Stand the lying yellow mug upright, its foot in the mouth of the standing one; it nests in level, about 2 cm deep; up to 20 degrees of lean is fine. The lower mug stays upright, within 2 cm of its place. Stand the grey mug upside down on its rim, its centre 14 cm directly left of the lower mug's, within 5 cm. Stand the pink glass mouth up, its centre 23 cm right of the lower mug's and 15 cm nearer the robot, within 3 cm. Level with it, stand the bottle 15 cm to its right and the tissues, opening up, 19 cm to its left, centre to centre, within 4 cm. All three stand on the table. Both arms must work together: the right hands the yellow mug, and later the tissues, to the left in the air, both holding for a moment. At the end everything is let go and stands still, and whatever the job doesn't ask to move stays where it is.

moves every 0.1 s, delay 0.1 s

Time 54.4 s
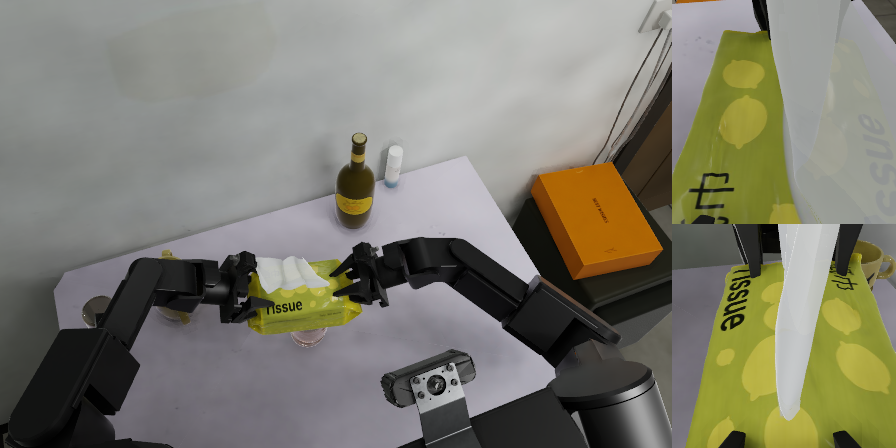C558 R501748379408536485484499599030e615741358 L481749377588546515517500401050e412701308

L501499500500500500460
L501499500500500499460
hold
hold
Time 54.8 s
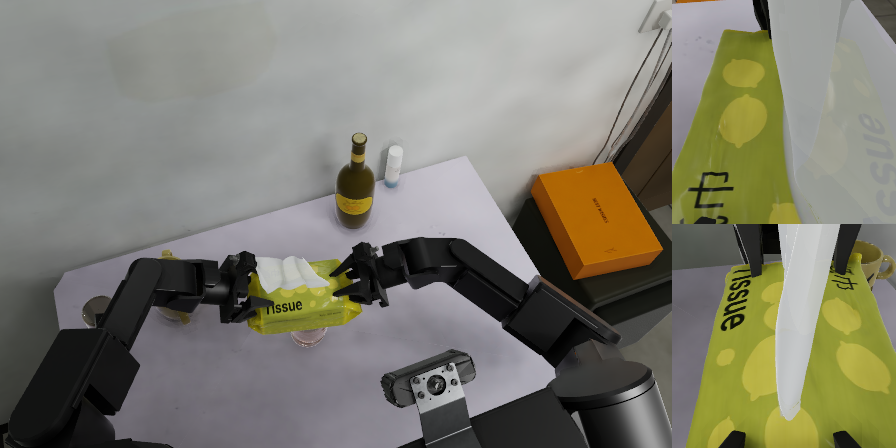C558 R501748379408536485484499599030e615741358 L481749377588546515517500401048e412701308

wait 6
R500501500500500500540
R500501500500500500540
R500501499500499499540
R500499496500498500540
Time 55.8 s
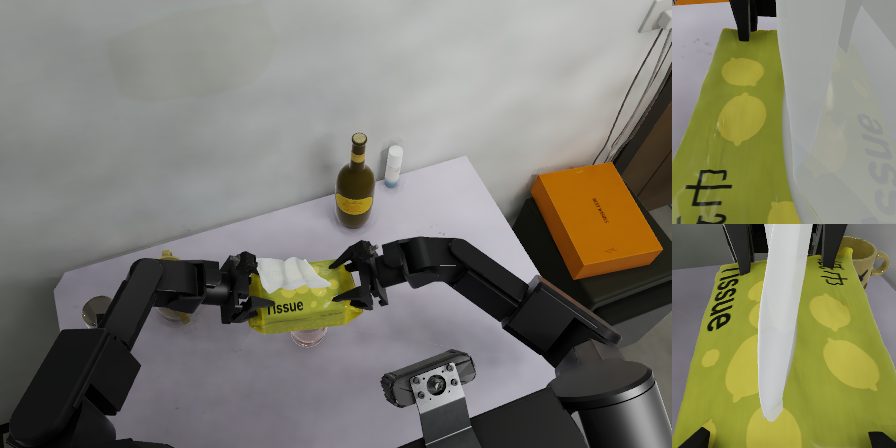C558 R501748380408537487486500599063e615741358 L481749377588545514516499401047e412701308

R500498497501499501530 L498499501
R500498498501499500516 L498499501
R500499498 L498499501
L498499501
